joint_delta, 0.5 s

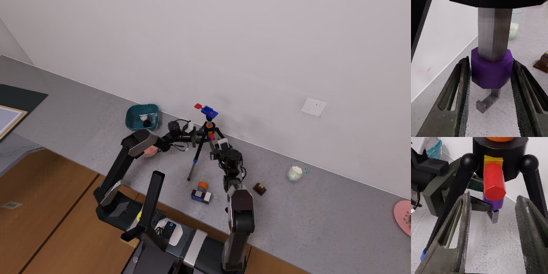R joints 26 98 -53 -42 18 -5, 401 -77 289, 70 70 -13, 71 -70 1, 34. L joints -25 132 -73 -65 -41 0, 466 -10 209, 37 -93 5, -93 -37 0, 31. Camera -161 -277 1152, 54 24 -81, 41 -91 0

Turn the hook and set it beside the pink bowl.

R500500500500500500499 L533552378560342483469
